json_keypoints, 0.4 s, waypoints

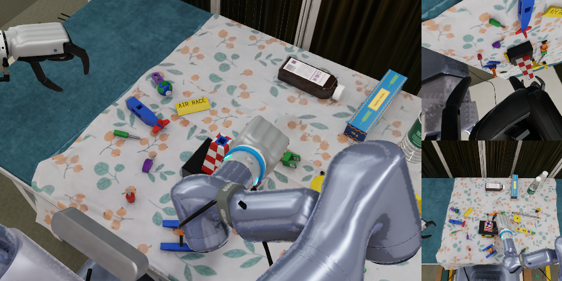R 416 -32 136, 3 71 -70, 100 -3 1, 52, tips -36 58 130, -37 130 137, -33 84 80, -50 84 71, -68 90 65. L 363 327 165, -12 -73 -67, 89 -38 25, 53, tips 47 54 130, 50 126 138, 39 83 80, 54 84 68, 70 91 59. Camera 9 -247 822, 48 32 -82, 55 -83 0
{"right": {"points": [412.6, -117.2, 220.8, 380.4, -30.9, 135.9, 452.5, -33.4, 136.6], "thumb": [-36.1, 58.4, 130.2], "index": [-36.7, 129.7, 137.3], "middle": [-33.2, 83.8, 79.5], "ring": [-49.8, 84.2, 71.3], "little": [-67.7, 89.7, 64.5]}, "left": {"points": [378.1, 414.6, 245.6, 395.7, 312.8, 174.6, 330.9, 340.3, 156.3], "thumb": [46.7, 53.9, 130.4], "index": [50.3, 126.3, 138.0], "middle": [39.2, 83.1, 79.6], "ring": [53.9, 84.5, 68.4], "little": [69.9, 91.3, 59.0]}}

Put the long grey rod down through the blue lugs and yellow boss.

{"right": {"points": [443.0, -162.2, 264.9, 406.6, -85.5, 171.2, 486.1, -91.4, 169.4], "thumb": [-36.1, 58.5, 130.2]}, "left": {"points": [378.4, 414.4, 245.7, 399.2, 311.1, 175.7, 327.7, 341.6, 155.5], "thumb": [46.7, 54.3, 130.4], "index": [50.3, 126.2, 137.9], "middle": [39.3, 83.1, 79.6]}}
